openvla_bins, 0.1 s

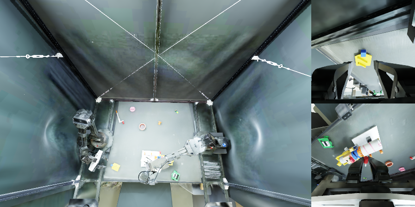R -26 438 977, -1 32 95, -86 -48 15, 12. L -405 493 1064, 44 54 72, 36 -84 41, 38. Camera 1252, 3 -43 -90

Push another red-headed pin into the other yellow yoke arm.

134 137 125 129 123 115 0 128 128 128 128 128 128 156
